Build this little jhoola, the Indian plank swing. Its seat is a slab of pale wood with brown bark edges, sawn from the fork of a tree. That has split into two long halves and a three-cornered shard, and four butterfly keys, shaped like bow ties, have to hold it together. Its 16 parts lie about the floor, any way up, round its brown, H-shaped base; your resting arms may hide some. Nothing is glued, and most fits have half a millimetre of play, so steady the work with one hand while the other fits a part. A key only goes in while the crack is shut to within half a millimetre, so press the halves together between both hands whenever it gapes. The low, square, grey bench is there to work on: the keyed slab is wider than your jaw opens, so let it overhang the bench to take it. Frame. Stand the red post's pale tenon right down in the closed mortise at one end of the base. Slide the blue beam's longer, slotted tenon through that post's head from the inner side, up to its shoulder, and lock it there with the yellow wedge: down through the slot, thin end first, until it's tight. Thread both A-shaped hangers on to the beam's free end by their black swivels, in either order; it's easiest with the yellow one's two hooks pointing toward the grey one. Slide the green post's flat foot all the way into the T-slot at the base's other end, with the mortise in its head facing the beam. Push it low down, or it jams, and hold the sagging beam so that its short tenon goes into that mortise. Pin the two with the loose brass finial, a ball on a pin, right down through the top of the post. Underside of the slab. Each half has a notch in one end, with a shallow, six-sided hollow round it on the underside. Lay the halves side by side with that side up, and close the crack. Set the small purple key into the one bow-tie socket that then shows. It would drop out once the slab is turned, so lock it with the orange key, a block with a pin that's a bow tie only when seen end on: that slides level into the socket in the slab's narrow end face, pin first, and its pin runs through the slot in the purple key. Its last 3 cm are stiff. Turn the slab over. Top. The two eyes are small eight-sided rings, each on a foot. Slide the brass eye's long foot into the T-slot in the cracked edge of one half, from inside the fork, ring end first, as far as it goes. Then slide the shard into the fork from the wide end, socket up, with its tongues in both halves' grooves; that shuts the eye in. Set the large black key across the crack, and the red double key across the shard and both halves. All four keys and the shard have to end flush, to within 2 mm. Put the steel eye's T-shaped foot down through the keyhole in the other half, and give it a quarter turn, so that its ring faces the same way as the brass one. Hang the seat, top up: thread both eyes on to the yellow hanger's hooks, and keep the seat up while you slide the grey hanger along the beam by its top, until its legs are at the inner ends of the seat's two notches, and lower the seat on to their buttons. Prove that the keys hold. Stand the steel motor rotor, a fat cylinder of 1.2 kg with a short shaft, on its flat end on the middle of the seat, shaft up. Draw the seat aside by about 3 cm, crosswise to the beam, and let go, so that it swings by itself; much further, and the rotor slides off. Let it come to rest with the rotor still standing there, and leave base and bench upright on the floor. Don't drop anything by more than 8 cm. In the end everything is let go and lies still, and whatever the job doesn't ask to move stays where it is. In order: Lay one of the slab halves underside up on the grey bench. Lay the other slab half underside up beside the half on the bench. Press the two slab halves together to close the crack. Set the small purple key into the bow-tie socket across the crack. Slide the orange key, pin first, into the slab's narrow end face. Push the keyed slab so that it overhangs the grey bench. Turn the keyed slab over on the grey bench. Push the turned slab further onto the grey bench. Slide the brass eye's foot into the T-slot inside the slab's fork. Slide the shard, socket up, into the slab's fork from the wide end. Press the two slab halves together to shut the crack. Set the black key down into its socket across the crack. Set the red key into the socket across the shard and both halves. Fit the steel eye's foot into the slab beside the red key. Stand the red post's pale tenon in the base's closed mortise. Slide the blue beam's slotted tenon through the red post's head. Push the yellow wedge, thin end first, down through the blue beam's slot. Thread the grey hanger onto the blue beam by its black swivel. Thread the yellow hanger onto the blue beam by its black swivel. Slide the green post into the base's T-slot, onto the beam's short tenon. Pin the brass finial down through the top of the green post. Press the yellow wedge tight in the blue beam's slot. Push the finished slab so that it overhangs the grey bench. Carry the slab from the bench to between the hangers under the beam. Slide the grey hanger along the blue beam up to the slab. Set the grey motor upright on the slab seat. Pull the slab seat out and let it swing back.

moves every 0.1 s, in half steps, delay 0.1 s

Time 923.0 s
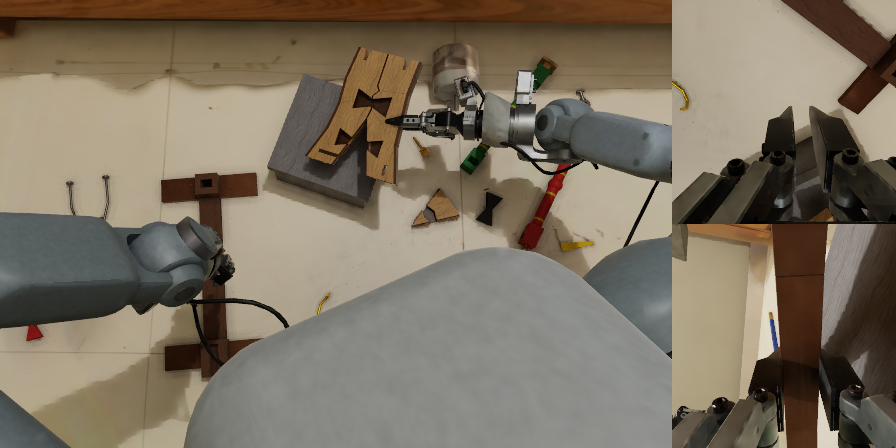C578 R523752353405526514528595514020e623659297 L453751293506598520436488576012e397605264

R503528480482512513490
R499512487490506509490
R496508492491506507490
R496506492490506509490
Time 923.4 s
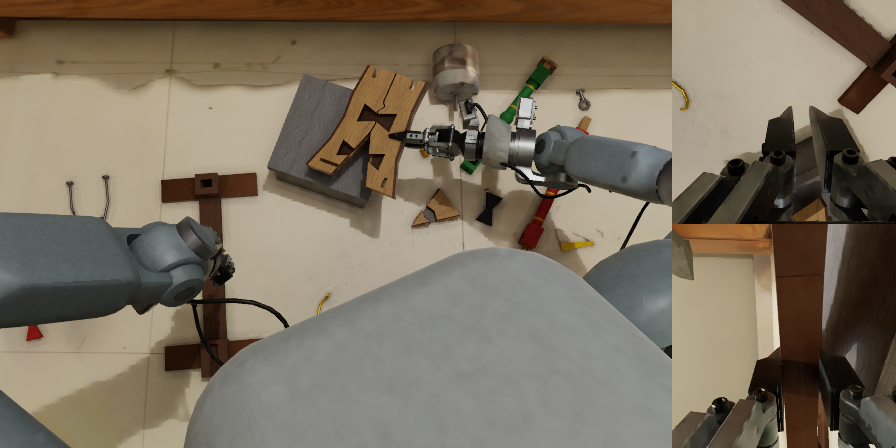C578 R525757349404522518523597501020e621664294 L453751293506598520436488576012e397605264

R496510488490506509490
R495508492493506508490
R496506492493504508490
R494504493493504508490
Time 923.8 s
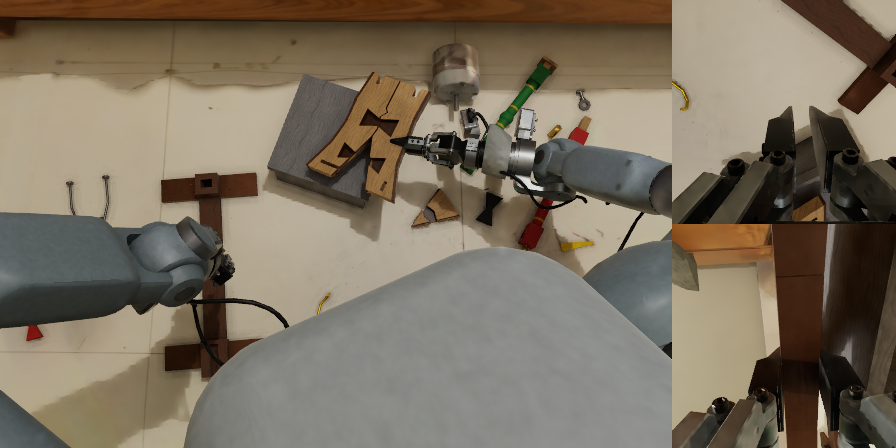C578 R526760347404519521519598495020e620667293 L453751293506598520436488576012e397605264

R496506494493506508490
R494502493493504506490
R493496497
R493492502
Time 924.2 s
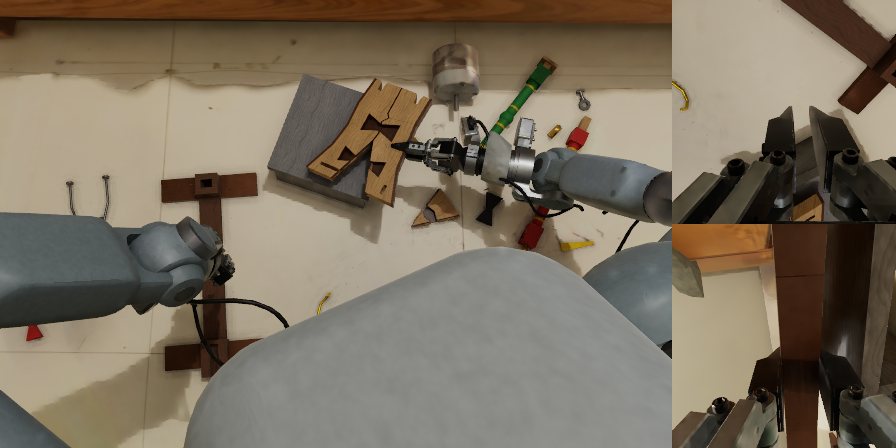C578 R526762346404518523516598490020e619669292 L453751293506598520436488576012e397605264

R493492502
R493492502
R493492502
R493492502
R496496500
